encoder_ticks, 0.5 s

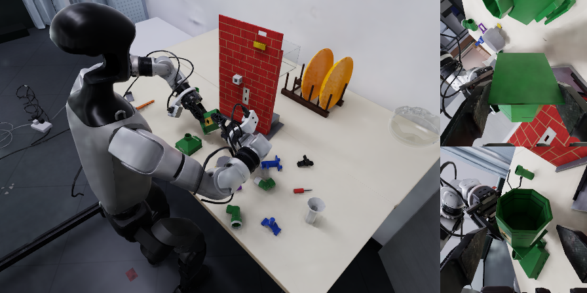R joints -48 -36 19 26 77 68 38, 305 -14 95, 11 97 -23, 36 -26 -90, 77. L joints -65 56 -59 15 93 -46 44, 290 43 79, 3 -87 -49, 65 39 -65, 62. Camera -118 -534 683, 44 54 -72, 77 -64 0
1506,1637,2261,2349,2929,2818,2484,77,1305,2690,1373,2221,3110,1525,2543,62

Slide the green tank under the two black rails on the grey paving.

1506,1637,2261,2350,2929,2818,2484,76,1298,2681,1380,2239,3117,1532,2555,21
